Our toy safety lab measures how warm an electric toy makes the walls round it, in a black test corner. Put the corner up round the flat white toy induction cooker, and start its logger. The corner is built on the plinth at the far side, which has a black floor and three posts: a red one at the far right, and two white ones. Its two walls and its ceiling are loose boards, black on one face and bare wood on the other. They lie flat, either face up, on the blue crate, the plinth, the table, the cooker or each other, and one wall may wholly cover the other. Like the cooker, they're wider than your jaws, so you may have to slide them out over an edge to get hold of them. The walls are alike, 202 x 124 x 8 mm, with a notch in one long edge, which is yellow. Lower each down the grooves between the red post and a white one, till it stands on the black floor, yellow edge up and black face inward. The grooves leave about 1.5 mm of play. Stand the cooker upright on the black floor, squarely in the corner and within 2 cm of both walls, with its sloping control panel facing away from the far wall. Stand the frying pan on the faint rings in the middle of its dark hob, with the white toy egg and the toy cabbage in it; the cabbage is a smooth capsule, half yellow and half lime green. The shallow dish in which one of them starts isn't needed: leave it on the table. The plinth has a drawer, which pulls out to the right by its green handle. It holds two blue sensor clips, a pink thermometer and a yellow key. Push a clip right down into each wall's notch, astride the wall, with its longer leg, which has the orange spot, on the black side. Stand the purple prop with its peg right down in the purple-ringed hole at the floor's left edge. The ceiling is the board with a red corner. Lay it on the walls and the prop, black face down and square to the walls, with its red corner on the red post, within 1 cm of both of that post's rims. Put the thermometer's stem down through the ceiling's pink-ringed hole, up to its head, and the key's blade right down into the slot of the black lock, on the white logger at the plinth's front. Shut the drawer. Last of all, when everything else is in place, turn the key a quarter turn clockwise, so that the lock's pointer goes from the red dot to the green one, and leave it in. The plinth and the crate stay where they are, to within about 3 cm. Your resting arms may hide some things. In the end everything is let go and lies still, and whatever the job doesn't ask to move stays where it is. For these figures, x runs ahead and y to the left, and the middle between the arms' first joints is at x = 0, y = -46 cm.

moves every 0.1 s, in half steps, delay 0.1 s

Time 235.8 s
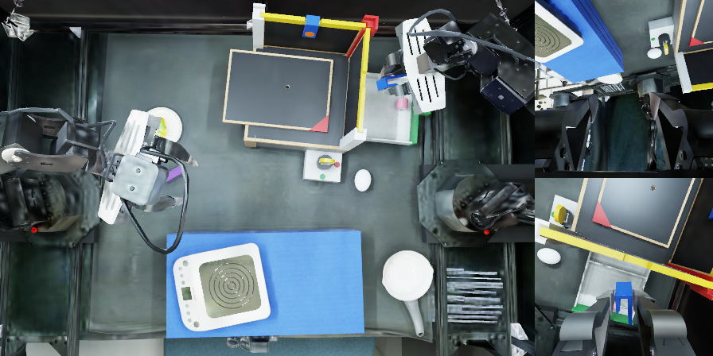C586 R561665306481598508476487596019 L478638258568571482534492594050

R466458453503464528490 L568474510498534476500
R467458455503466528490 L566476509499536478500
R467462455503468528490 L565478507499536478500
R465466455501466529490 L565480507497536478500
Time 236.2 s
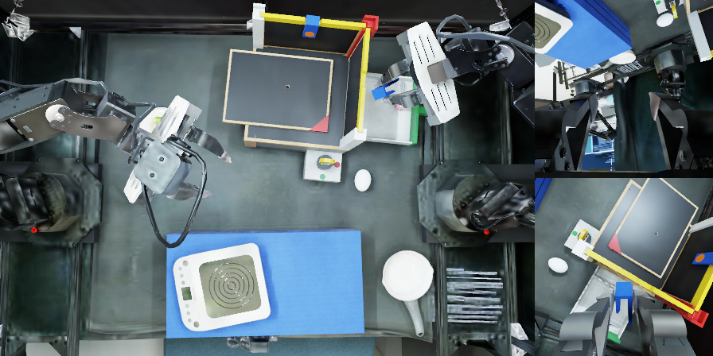C586 R555655298462592506458477588019 L489636259570563466553485583050

R465470457501468529490 L571490497497532480500
R466474459500470527490 L575500486498528482500
R475484471498480519490 L560502484497520486500
R472484470499478521490 L533494484496512491500
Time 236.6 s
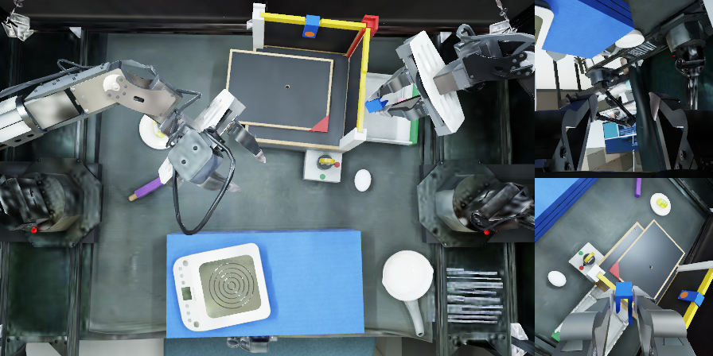C586 R549647291446584499446466577019 L501637259569556454566479572050

R466482463499472523490 L511488487497506495500
R461478456501468529490 L502484491499504494500
R458478453501468529490 L501484494
R455478451501468531490 L501484494
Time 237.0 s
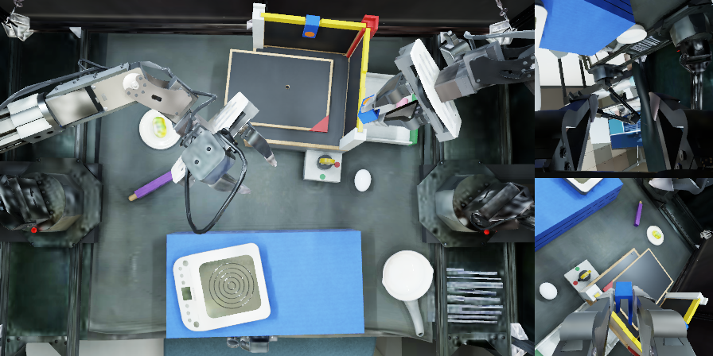C586 R544642284434575491440455566019 L504638258568555451568478570050

R454482445501466529490 L501484494
R451484442499466531490 L499488496
R449486440499466529490 L499490496
R446492439499466529490 L499492496
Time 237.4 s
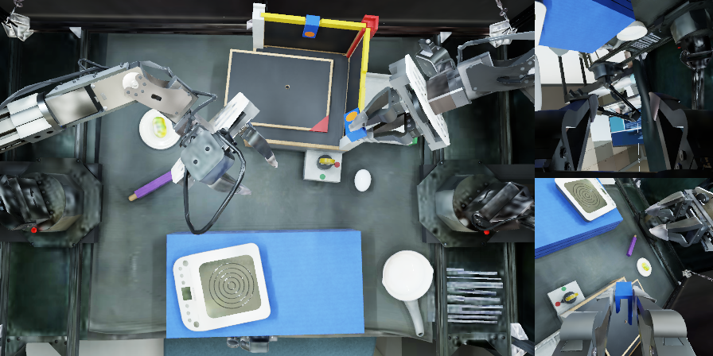C586 R537636276424562479437440550019 L504637258568554450568478570050

R444496437499464529490 L500494498
R441502436499466529490 L498496499
R441508434499466529490 L498496500
R439514432499468529490
